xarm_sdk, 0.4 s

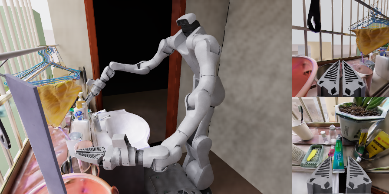R 700 -398 117, 66 5 -75, 7 -100 -1, 65. L 714 338 180, 92 -40 1, -40 -92 -1, 8. Base. Camera 633 923 620, -32 -88 -34, -94 34 0
right.set_servo_cartesian([699.9, -398.2, 116.6, -179.0, -41.3, 3.2])
right.set_gripper_position(462)
left.set_servo_cartesian([714.3, 338.2, 180.0, -54.5, -89.1, -148.9])
left.set_gripper_position(59)
base.move(0.0, 0.0, 0.0)

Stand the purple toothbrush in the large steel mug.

right.set_servo_cartesian([700.0, -398.1, 116.8, -179.0, -41.4, 3.1])
right.set_gripper_position(472)
left.set_servo_cartesian([714.5, 337.1, 181.6, -39.0, -89.1, -164.2])
left.set_gripper_position(237)
base.move(-0.1, 0.0, 0.0)
